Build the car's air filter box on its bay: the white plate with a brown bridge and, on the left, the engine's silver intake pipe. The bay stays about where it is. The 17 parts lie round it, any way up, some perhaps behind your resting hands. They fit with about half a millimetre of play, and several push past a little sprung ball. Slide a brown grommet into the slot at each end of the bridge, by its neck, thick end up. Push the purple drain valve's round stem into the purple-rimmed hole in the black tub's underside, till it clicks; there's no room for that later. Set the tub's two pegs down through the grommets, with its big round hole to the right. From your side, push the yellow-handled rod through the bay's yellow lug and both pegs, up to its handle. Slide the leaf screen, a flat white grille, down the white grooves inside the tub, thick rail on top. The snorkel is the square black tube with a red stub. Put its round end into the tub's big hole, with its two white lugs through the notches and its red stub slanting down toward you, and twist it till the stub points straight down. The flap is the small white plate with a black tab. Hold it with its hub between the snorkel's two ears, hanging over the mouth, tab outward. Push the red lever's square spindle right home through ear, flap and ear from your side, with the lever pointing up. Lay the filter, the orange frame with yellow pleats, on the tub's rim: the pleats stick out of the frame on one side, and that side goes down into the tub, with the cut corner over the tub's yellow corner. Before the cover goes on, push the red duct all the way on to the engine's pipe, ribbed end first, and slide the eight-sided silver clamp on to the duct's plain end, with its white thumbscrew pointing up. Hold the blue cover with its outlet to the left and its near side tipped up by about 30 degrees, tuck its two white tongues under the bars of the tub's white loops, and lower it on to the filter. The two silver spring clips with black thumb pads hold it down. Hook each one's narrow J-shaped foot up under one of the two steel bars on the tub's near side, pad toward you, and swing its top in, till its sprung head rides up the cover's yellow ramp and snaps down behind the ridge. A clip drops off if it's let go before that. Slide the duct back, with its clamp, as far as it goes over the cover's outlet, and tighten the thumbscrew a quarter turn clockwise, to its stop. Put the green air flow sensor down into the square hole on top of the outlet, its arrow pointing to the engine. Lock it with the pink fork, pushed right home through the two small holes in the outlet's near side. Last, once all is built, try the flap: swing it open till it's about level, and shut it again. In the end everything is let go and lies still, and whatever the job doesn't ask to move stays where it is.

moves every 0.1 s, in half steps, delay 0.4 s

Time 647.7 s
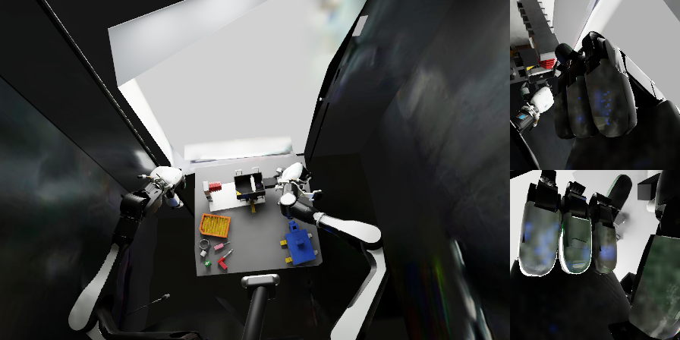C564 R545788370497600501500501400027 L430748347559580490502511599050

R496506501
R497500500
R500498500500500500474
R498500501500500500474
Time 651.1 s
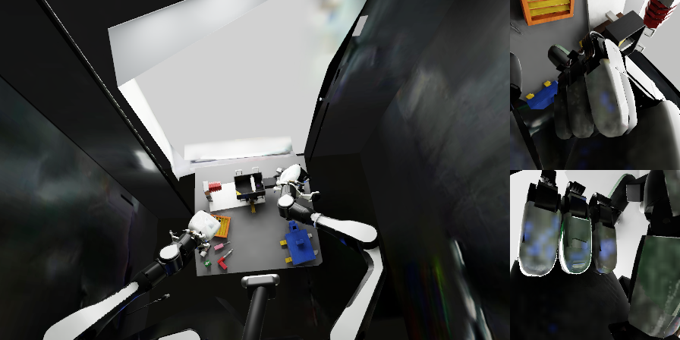C564 R543791369497600501500501400012 L455767312538591483538501592028

L522522463503514508500
L528530451506518511500
L535536443506520511500
L528530454504518509500
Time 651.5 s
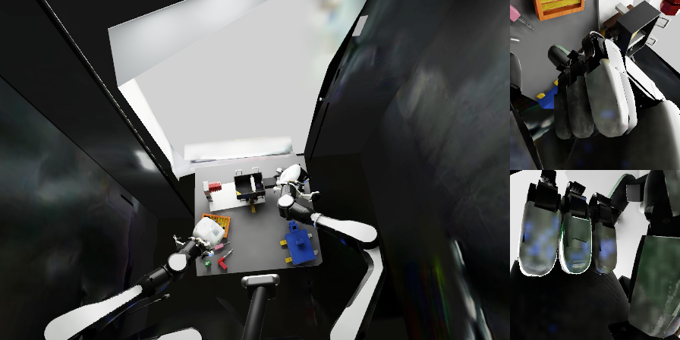C564 R543791369497600501500501400012 L459770307534592483543500590028

L527532459503518508500
L522532466504518509500
L522532466503516508500
L521526469504512505500
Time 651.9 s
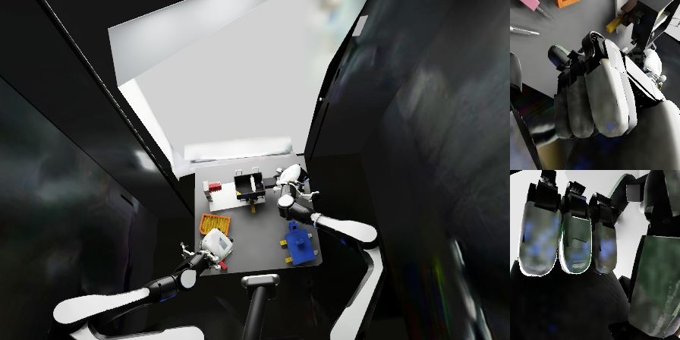C564 R543791369497600501500501400012 L464776298525595483554501584028

L513524480504512505500
L509522488504510505500
L504520495504510505500
L502518496502508503500
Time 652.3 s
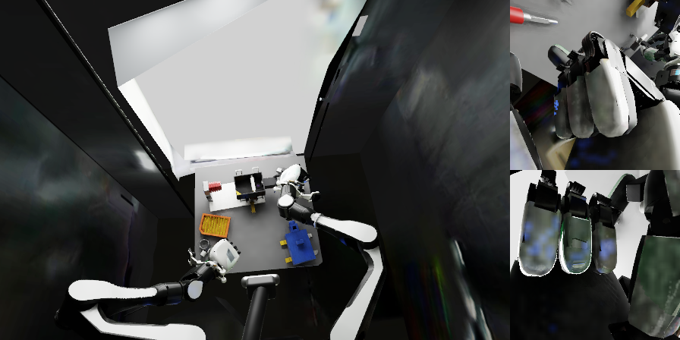C564 R543791369497600501500501400012 L466780294518597485561501579028

L499518498504506505500
L499518498504506505500
L500518497502506503500
L500510500
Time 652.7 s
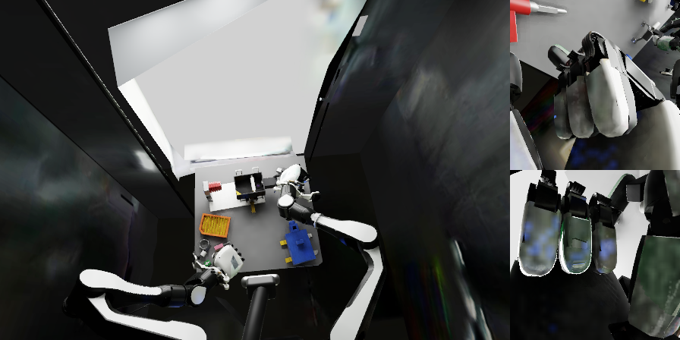C564 R543791369497600501500501400012 L468784291515598486567501574028

hold
hold
hold
hold
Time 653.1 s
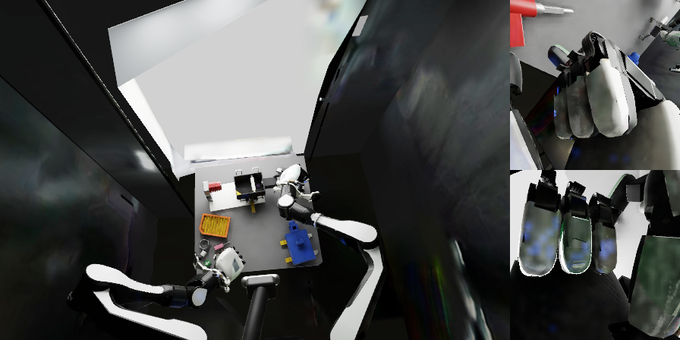C564 R543791369497600501500501400012 L469787290512598487571501571028

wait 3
L494512502
L488522504
L485522504500498500500
L489520506
L492516506
L495516504
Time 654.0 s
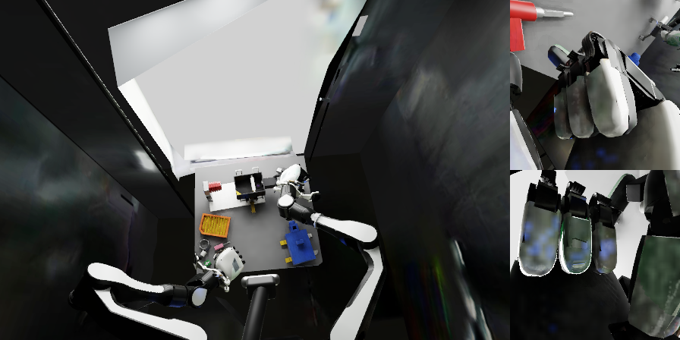C564 R543791369497600501500501400012 L468789291511599487571501571028

L494514505
L495514504
L494514505
L495510504
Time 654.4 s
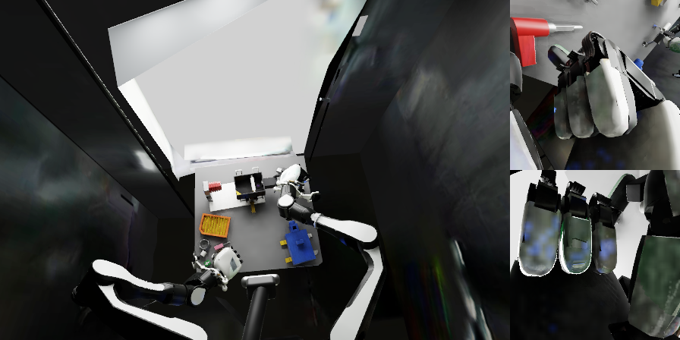C564 R543791369497600501500501400012 L466792292511599488570501571028

L498504501
hold
L500502500500500500475
L500502500500500500475
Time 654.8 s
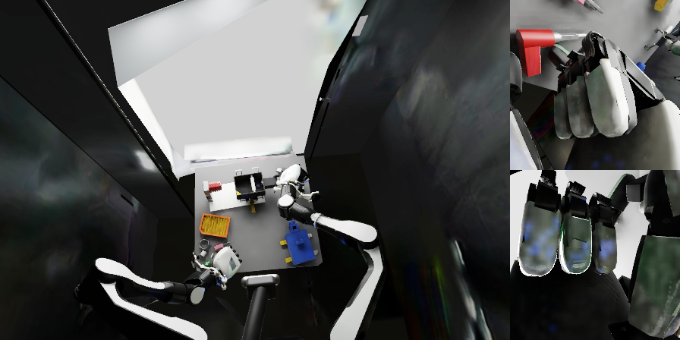C564 R543791369497600501500501400012 L465794293512599488570500571028

L500500500500498500487
L499500498500498500492
L499500498499500498492
L500500497497500500492
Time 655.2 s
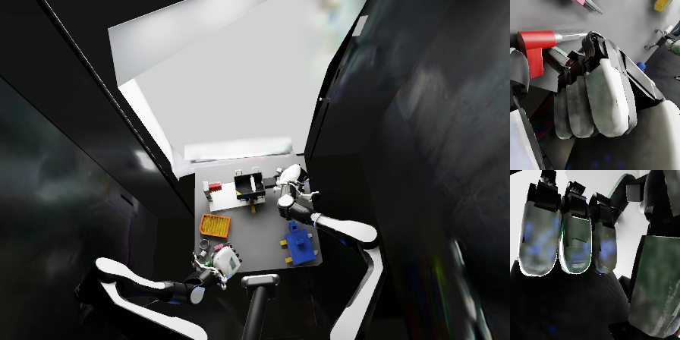C564 R543791369497600501500501400012 L465794293512599488570500571012

hold
hold
hold
hold
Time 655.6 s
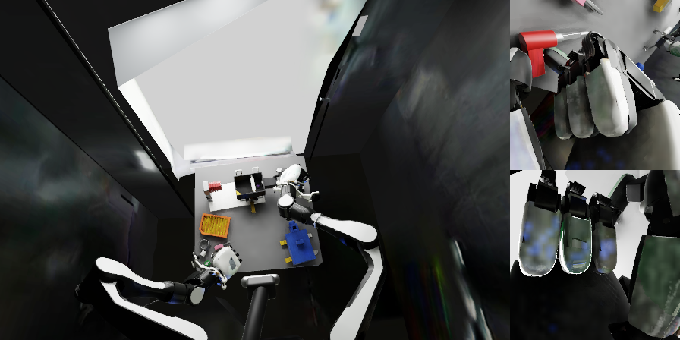C564 R543791369497600501500501400012 L465794293512599488570500571012

L498482501501500502492
L498464507504502505492
L507458530506504505492
L519458548510506503492
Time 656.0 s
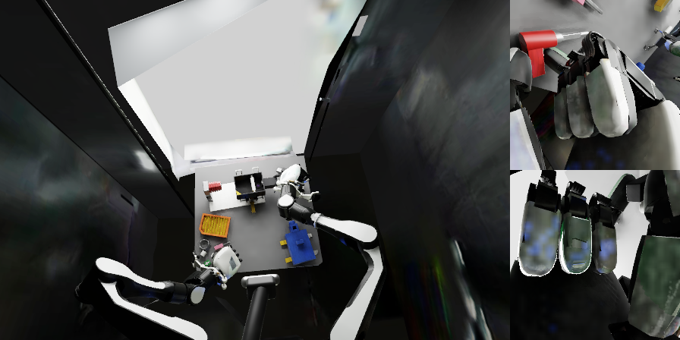C564 R543791369497600501500501400012 L465794293512599488570500571012

L541472554508508497492
L555486553505510494492
L552492546504508492492
L557500542501510492492
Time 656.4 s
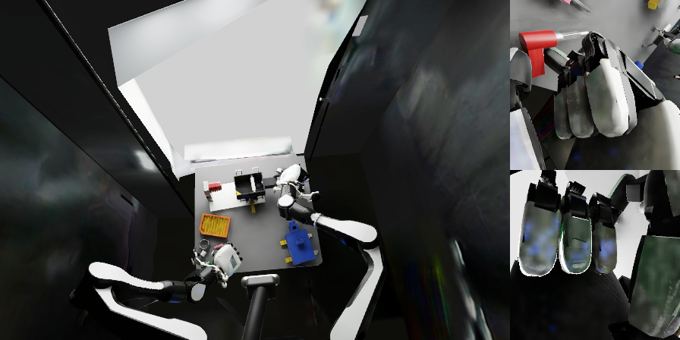C564 R543791369497600501500501400012 L466788297508599490572501569012

L553506543501512494492
L548506544501510494492
L532504526500506497492
L526508521500506500492
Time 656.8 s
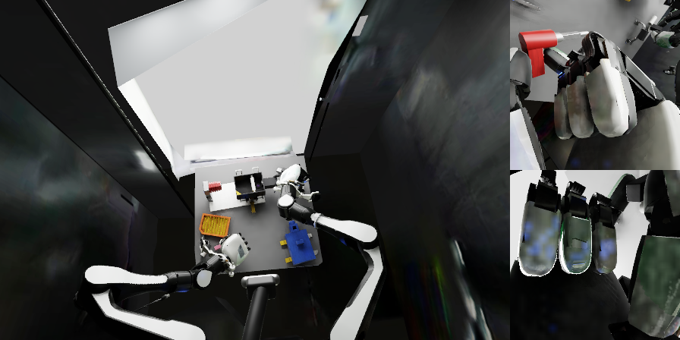C564 R543791369497600501500501400012 L475786305510599491576498565012

L525514516497508500492
L524514519497508500492
L519510516
L517508512499504498492
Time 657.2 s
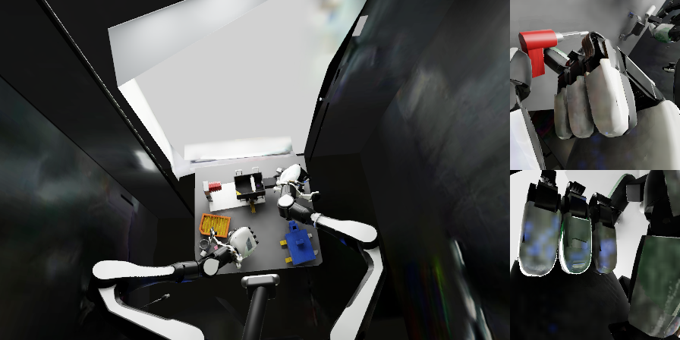C564 R543791369497600501500501400012 L481787311511599491579497561012

L516508511
L512508513500504500492
L512506513
L510504510498504501492
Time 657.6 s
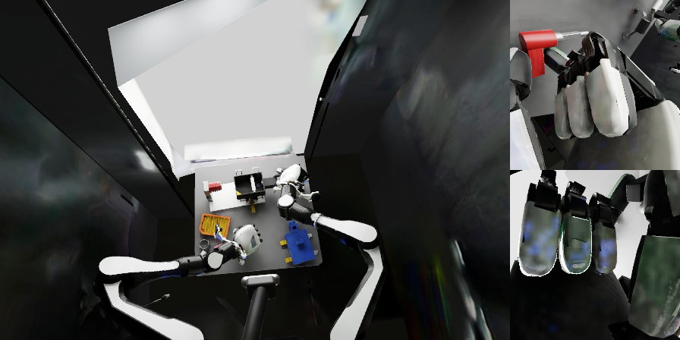C564 R543791369497600501500501400012 L484790313510599488582498558012

L506502505
L502500503
hold
hold
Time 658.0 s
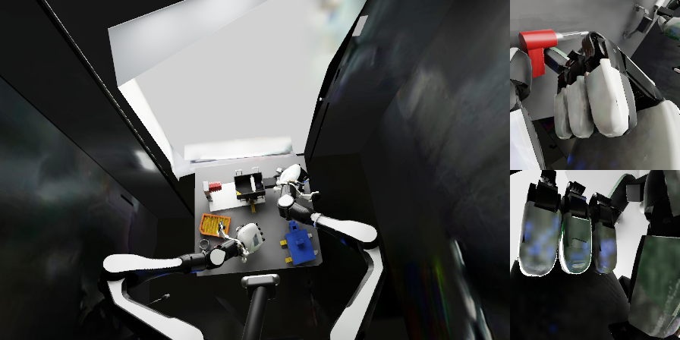C564 R543791369497600501500501400012 L487792315509599487583499555012

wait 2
L501506502
L503512500
L504514499
L504514499502502499492
L504514502
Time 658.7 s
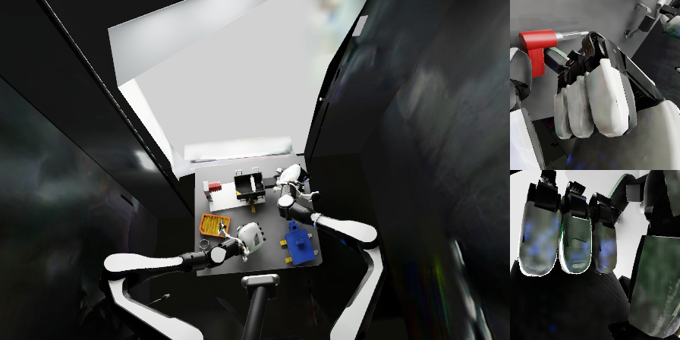C564 R543791369497600501500501400012 L487792315510599486584499555012

L501512502
L501506502
L500502500
hold
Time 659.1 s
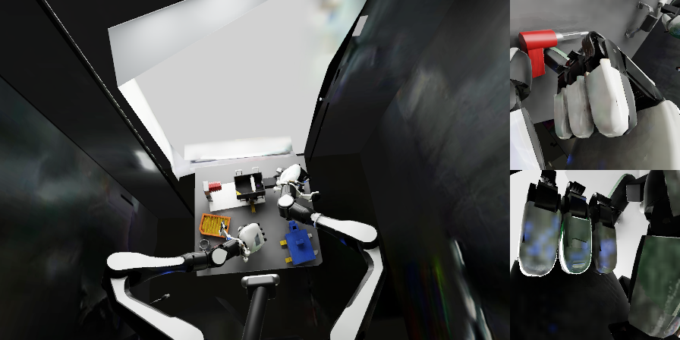C564 R543791369497600501500501400012 L488794316511599487584498554012

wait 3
L500502500501500502517
L500502500501500502517
L500502500500500500513
L500500500500500500508
L498500501500500500506
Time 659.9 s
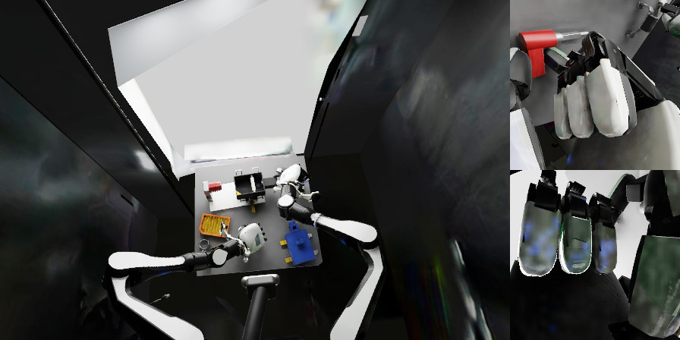C564 R543791369497600501500501400012 L488794316510599488584498554012

L499500498500498500505
L497502500500500500505
L499502498500500500505
L494480502500500500505
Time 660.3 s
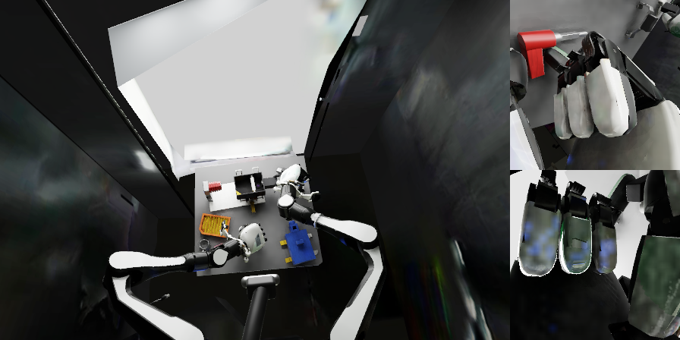C564 R543791369497600501500501400012 L489794316510599488584498554018

L491460504
L492450503
L495448506
L497470500
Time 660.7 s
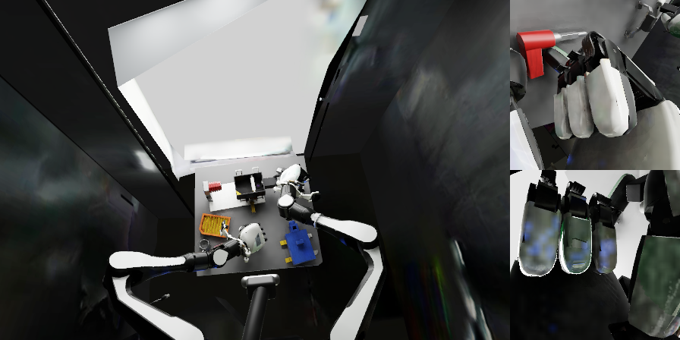C564 R543791369497600501500501400012 L489794316510599488584498554019

L500488497
L500496497
hold
hold
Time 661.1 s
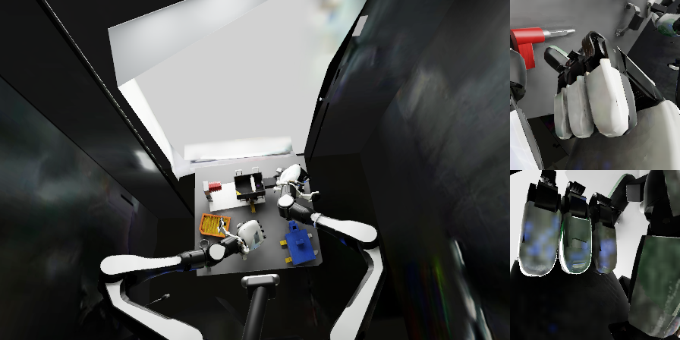C564 R543791369497600501500501400012 L487786317510599489584498554019

hold
hold
hold
hold
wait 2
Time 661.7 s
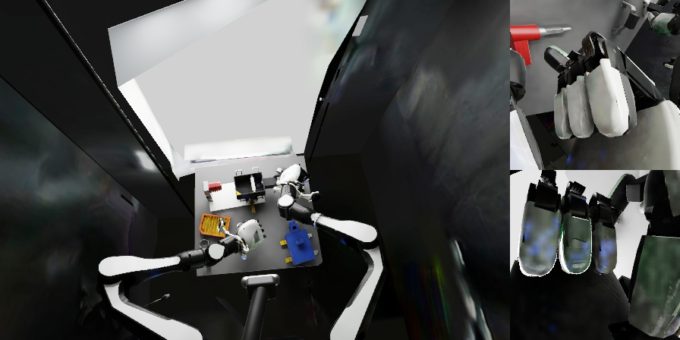C564 R543791369497600501500501400012 L487786317510599488584498554019

L505494494510500507500
L510490490521500514500
L519490478525498516510
L524494472525498516510
L527500469524498515508
L525504471522498516506
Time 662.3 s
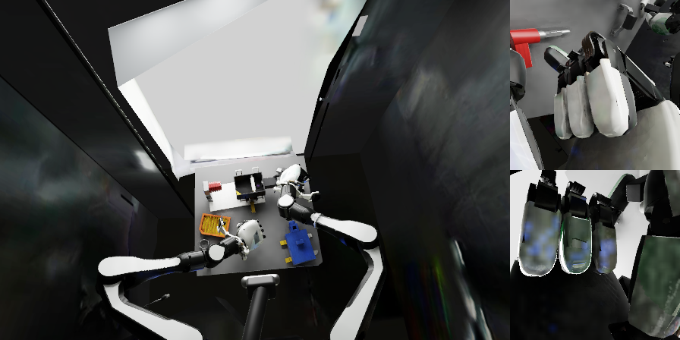C564 R543791369497600501500501400012 L486785318506600495584498554019

L520506477513500510505
L518512481513500508505
L514512489520498513500
L508514491516496511500
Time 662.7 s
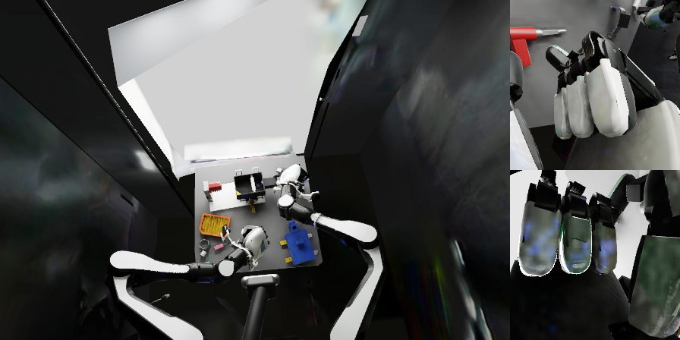C564 R543791369497600501500501400012 L488783315492599513583499556024

L513518488512498509500
L508518494517498512500
L505520496517498512500
L508514494509500506500
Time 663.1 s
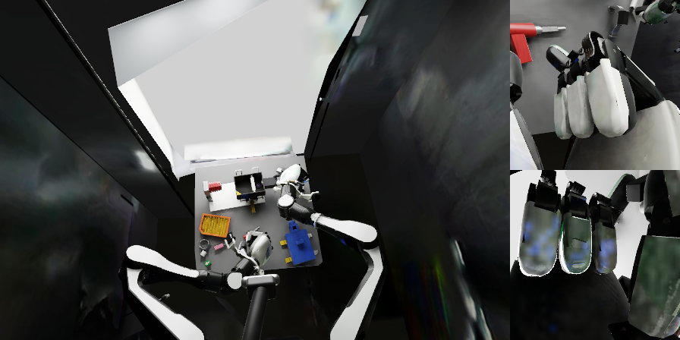C564 R543791369497600501500501400012 L490784312484595525583499556025

L505506496
hold
hold
hold
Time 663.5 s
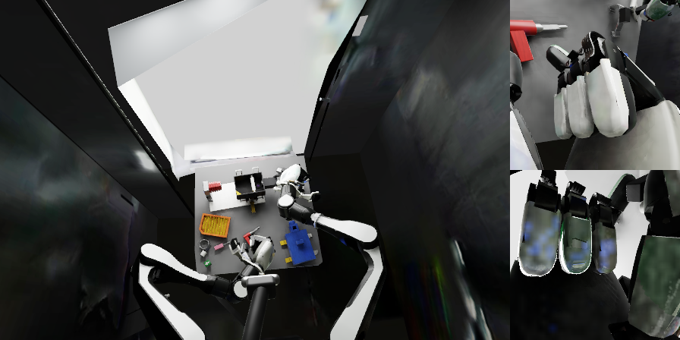C564 R543791369497600501500501400012 L491788311477591535582499557025

hold
L498512507498498501500
L496522511
L496526511497496500500
L498520507
L501516504
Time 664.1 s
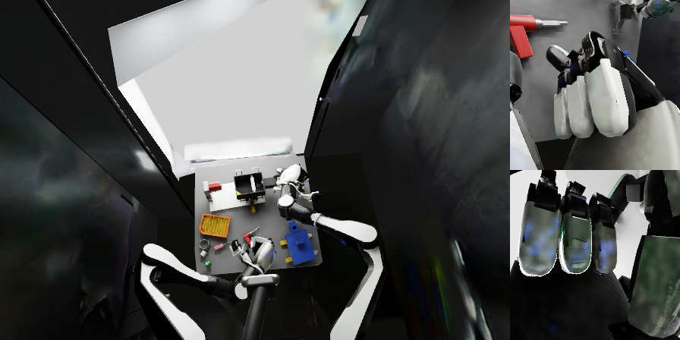C564 R543791369497600501500501400012 L491788311476591535582499557025

L500516503
L498518504
L497518502
L497514502
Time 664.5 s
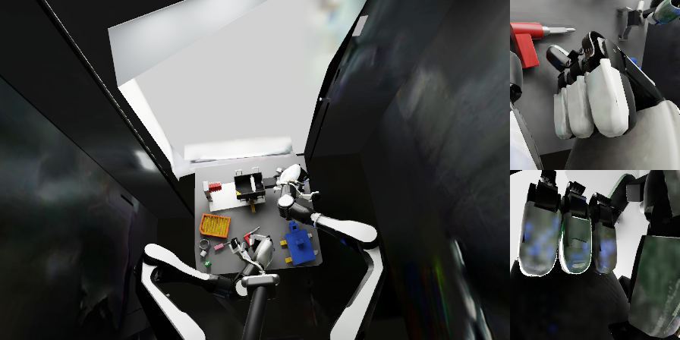C564 R543791369497600501500501400012 L490791314476591534581500559025

L500508500
L501502502
L500502500500500500473
L502502499500500500473
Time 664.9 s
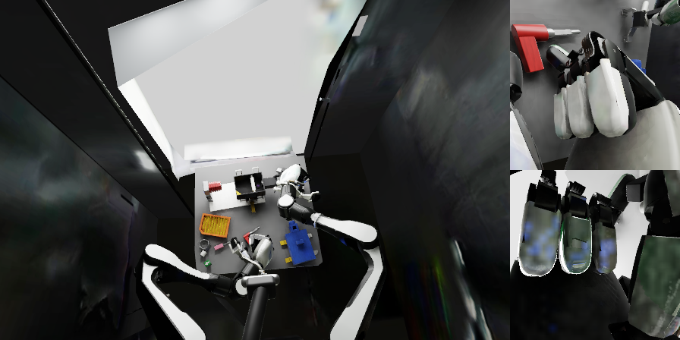C564 R543791369497600501500501400012 L490794315476591534581500559025

L502502499500500500485
L502502499500500500492
L502502499499500498492
L502502499497500500492
